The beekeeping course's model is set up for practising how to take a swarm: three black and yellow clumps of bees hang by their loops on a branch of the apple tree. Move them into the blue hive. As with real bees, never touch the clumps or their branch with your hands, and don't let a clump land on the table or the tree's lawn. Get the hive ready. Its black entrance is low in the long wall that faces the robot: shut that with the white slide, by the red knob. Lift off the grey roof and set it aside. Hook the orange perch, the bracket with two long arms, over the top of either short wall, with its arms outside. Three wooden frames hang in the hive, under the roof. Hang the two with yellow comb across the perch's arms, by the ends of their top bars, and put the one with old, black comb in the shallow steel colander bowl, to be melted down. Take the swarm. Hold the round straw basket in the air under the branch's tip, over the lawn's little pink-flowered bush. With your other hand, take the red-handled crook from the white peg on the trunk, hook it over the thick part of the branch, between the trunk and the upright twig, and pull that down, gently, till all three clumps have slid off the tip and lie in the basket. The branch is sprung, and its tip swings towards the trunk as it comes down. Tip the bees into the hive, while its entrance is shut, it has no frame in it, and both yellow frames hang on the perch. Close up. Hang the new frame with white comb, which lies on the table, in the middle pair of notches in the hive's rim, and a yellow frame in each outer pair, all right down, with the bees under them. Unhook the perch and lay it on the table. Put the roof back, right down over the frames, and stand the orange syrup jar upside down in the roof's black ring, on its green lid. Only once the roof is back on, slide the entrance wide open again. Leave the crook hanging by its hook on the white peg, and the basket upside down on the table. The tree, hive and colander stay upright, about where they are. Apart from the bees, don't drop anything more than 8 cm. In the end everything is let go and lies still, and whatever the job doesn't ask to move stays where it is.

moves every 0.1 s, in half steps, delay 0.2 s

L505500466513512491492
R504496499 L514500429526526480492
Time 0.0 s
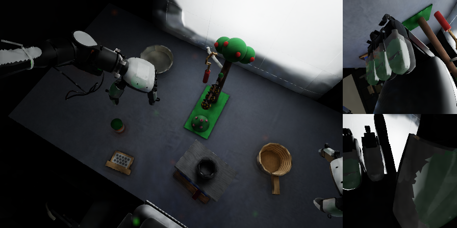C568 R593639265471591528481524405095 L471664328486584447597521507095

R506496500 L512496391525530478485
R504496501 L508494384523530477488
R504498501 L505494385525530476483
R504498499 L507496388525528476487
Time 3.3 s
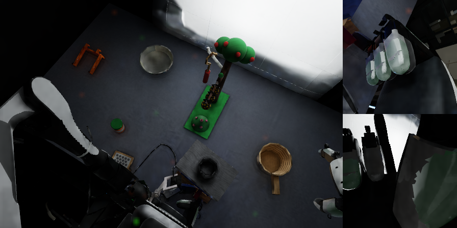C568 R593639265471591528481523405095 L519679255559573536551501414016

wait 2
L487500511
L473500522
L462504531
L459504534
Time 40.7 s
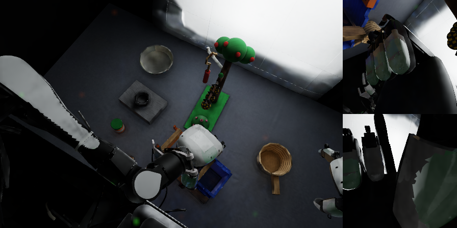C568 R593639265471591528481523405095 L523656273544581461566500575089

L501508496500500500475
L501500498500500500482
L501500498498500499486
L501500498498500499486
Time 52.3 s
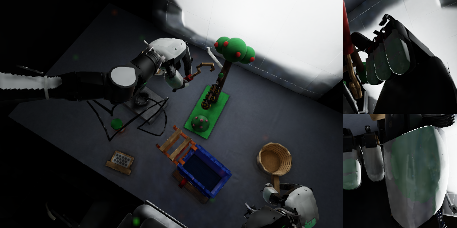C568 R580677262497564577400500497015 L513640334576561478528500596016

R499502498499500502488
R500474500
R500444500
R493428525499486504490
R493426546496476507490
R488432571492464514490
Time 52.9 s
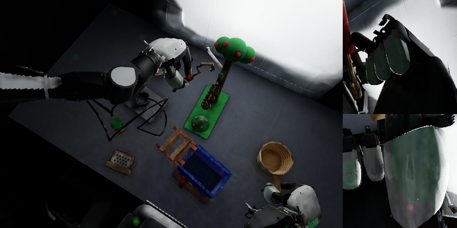C568 R578670263493566575400498493015 L513640334576561478528500596016

R486438587489458518490
R481444597493454519490
R481450598496454515490
R468466591501454513490
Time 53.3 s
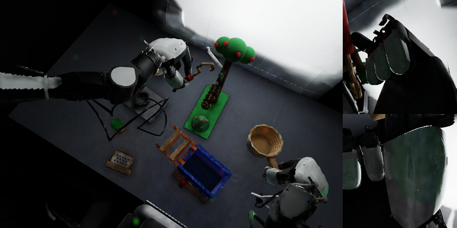C568 R573660278465571561408486464015 L513640334576561478528500596016

R455480587506452510490
R431504576509448505490
R418518568514448502490
R406538553516448500490
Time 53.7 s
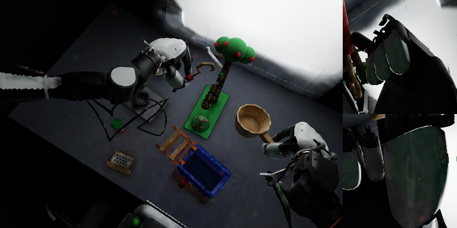C568 R568655293445568548424484437015 L513640334576561478528500596016

R403548543519448499490
R408552532518450497490
R413550530516456496490
R446534516507474498490
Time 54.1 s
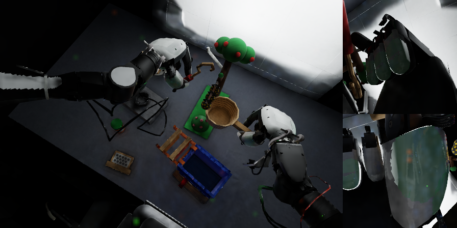C568 R550661303431563536451496413015 L513640334576561478528500596016

R476518506500492500490
R491504502
R504500501
hold
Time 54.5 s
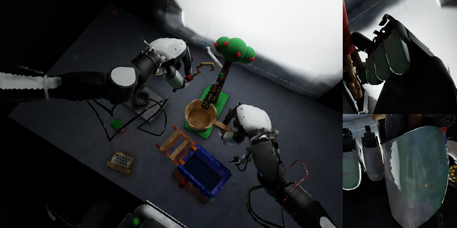C568 R542666305427562529462499407015 L513640334576561478528500596016

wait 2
R508496500495492496490
R513492497489484495490
R513492499490488497490
R506496500
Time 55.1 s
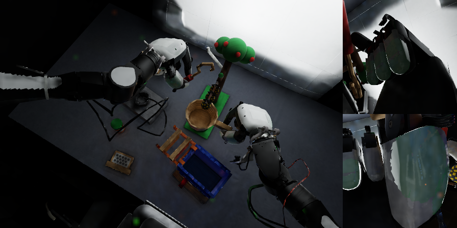C568 R543665305428565523467497406015 L513640334576561478528500596016

hold
hold
hold
L518496497502494501490
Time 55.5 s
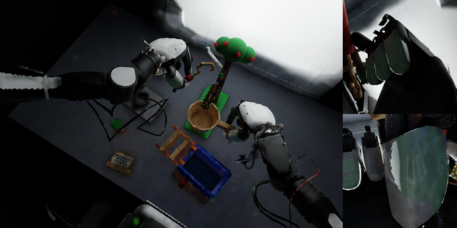C568 R544665305427565521468495405015 L513640334576561478528500596016

L535490493502486499490
L545494488501492498490
L547504482
L540512482
L534512489
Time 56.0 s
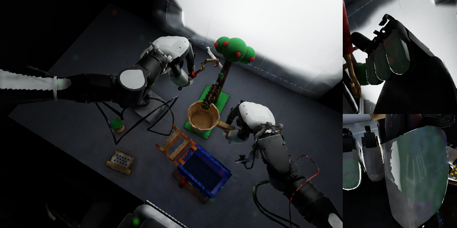C568 R544665305427565521468495405015 L518639333577562484522498597016

L527516493
L524518494
L522522494
L521524493
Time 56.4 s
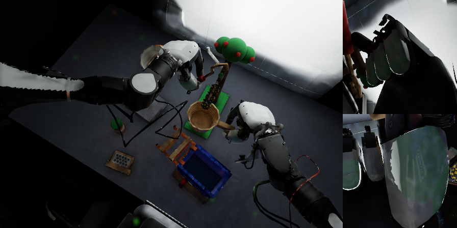C568 R544665305427565521468495405015 L523642333577561484522498598016

L514526496
L505528495
L499530498
L492530500
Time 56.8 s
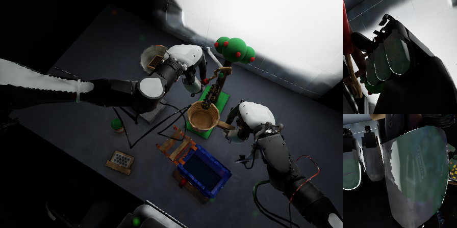C568 R544665305427565521468495405015 L524646333578561484522498598016

L491528502
L491526504502500499490
L498522506505500497490
L501524504506500500490
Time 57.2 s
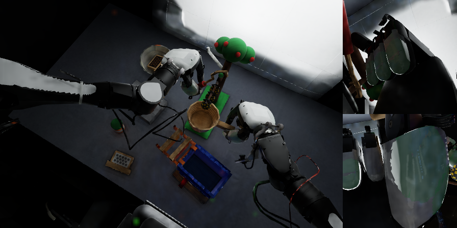C568 R544665305427565521468495405015 L523650334579560485521497598016

L502522507507500498490
L502520507507500498490
L502520509508500500490
L502520509506500500490
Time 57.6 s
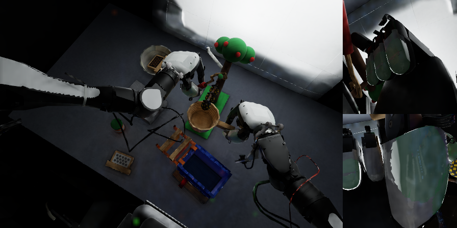C568 R544665305427565521468495405015 L524653335580558486522492597016

L502516509504500499490
L502516507504500499490
L504514507504500499490
L504514509504500499490
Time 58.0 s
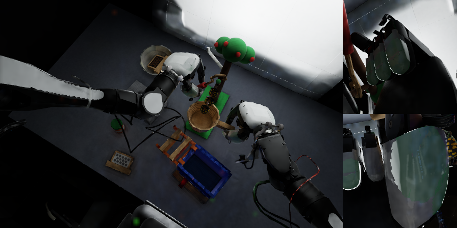C568 R544665305427565521468495405015 L525655336581558488523488597016

L504512509504498499490
L502510509504498499490
L500508506
L499506504
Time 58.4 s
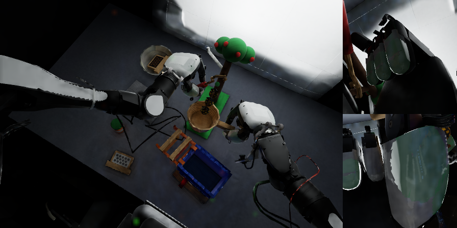C568 R544665305427565521468495405015 L526657338582557490522485596016

L499504502
hold
hold
hold
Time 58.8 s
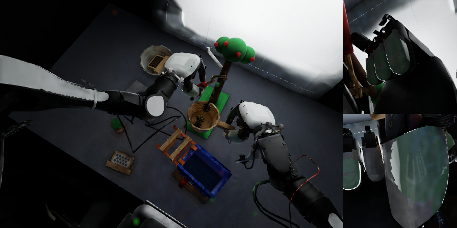C568 R544665305427565521468495405015 L526657338582557490522484596016

hold
hold
hold
hold
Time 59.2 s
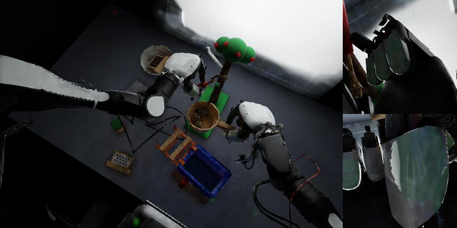C568 R544665305427565521468495405015 L526657338582557491522484596016

hold
hold
hold
L494494490495502503490
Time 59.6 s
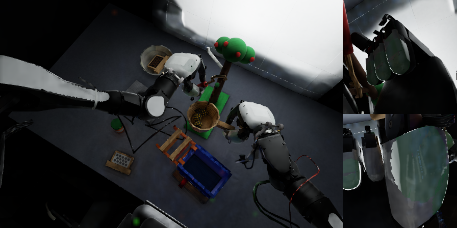C568 R544665305427565521468495405015 L526657338582557491522484596016

L490488483490504507490
L489478480486502506490
L490470485487500503490
L493466488489500503490
L495466488489500503490
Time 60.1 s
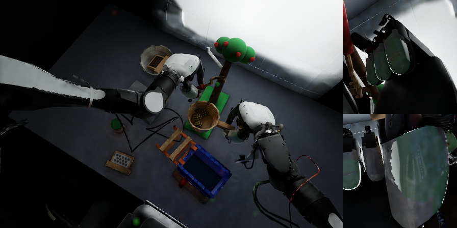C568 R544665305427565521468495405015 L524656335578561485524494597015

L503464490492500500490
L510464494
L514464496
L514466494
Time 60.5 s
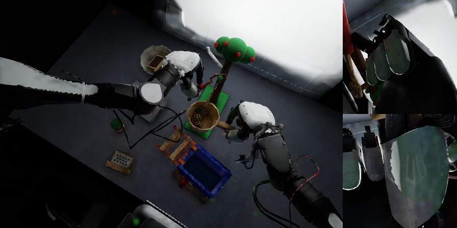C568 R544665305427565521468495405015 L523651334576563482524499597015

L512466493
L508466494
L499468496
L492470498
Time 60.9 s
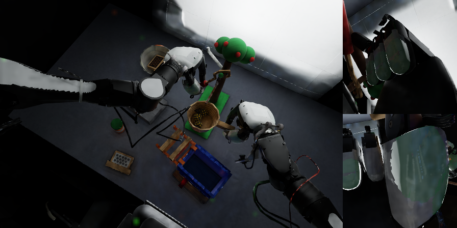C568 R544665305427565521468495405015 L524646333576563482524499597015

L485474500
L483476501
L481478503
L481478503
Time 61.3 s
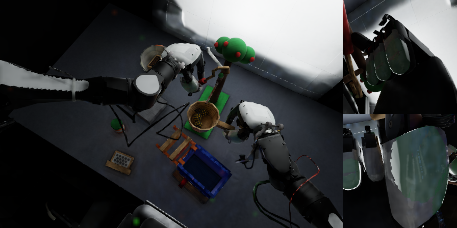C568 R544665305427565521468495405015 L521643333576563482523499597015

L476480504
L472482505
L461486506
L452490507
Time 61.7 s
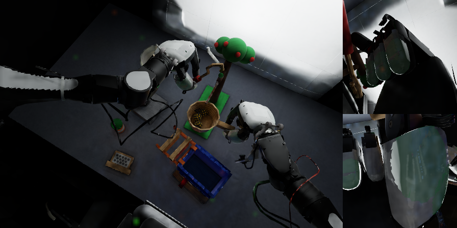C568 R544665305427565521468495405015 L517640333576562482523499597015

L467494507
L482494505
L498494501
L503496497
